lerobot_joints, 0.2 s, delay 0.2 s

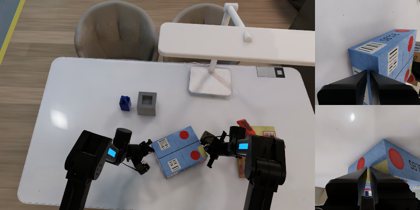R joints -9 144 75 -6 -35 -66, 438 -220 52, 29 54 -79, -88 48 1, 0. L joints -16 150 73 24 39 132, 423 16 53, 24 -72 -65, 21 -62 76, 0. Camera 67 -26 1104, 49 2 -87, 3 -100 -1
{"right_j1.pos": -9.0, "right_j2.pos": 143.6, "right_j3.pos": 75.3, "right_j4.pos": -5.5, "right_j5.pos": -34.6, "right_j6.pos": -66.0, "right_grip.pos": 0, "left_j1.pos": -16.4, "left_j2.pos": 150.3, "left_j3.pos": 73.1, "left_j4.pos": 23.6, "left_j5.pos": 39.2, "left_j6.pos": 132.4, "left_grip.pos": 0}

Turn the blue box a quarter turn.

{"right_j1.pos": -9.5, "right_j2.pos": 138.2, "right_j3.pos": 61.3, "right_j4.pos": 2.7, "right_j5.pos": -35.2, "right_j6.pos": -67.6, "right_grip.pos": 0, "left_j1.pos": -16.3, "left_j2.pos": 155.7, "left_j3.pos": 88.4, "left_j4.pos": 12.6, "left_j5.pos": 39.9, "left_j6.pos": 133.4, "left_grip.pos": 0}
